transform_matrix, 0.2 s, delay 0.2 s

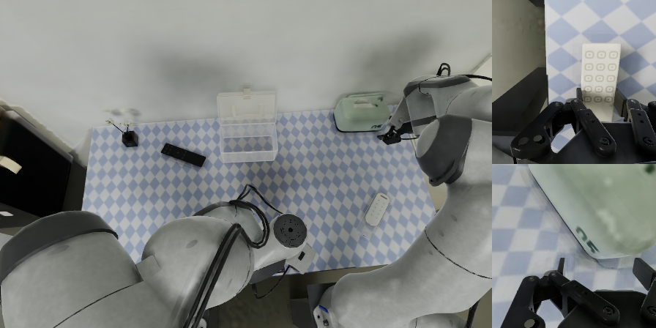R 597 -541 25, 40 25 -88, 77 -61 18, 88. L 184 -58 41, 2 2 -100, 100 5 2, 44. Camera 74 35 950, 41 -4 -91, -9 -100 0
right matrix: 0.493 0.773 0.400 0.597 0.752 -0.609 0.252 -0.541 0.439 0.176 -0.881 0.025; gripper: 0.088
left matrix: -0.052 0.999 0.017 0.184 0.999 0.051 0.018 -0.058 0.017 0.018 -1.000 0.041; gripper: 0.044

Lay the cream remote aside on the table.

left matrix: -0.077 0.997 0.005 0.178 0.997 0.077 -0.003 -0.064 -0.004 0.004 -1.000 0.021; gripper: 0.004
